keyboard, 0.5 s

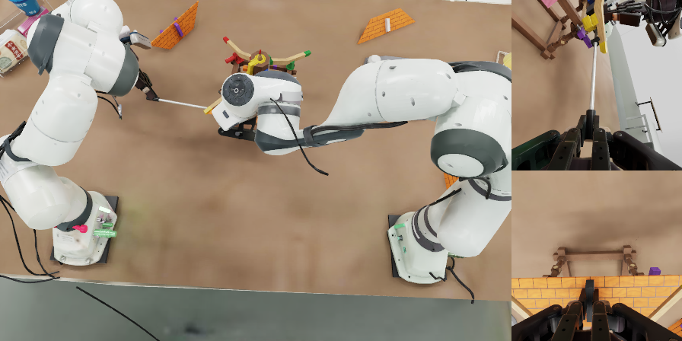R 4 1013 569, 9 93 36, -98 2 19, 11. L -314 1047 646, 60 34 -72, -10 -87 -49, 13. Camera 1205, 2 94 35, 100 -2 0

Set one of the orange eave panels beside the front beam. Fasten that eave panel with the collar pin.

R> x11 L> d13 f1 s2 x13
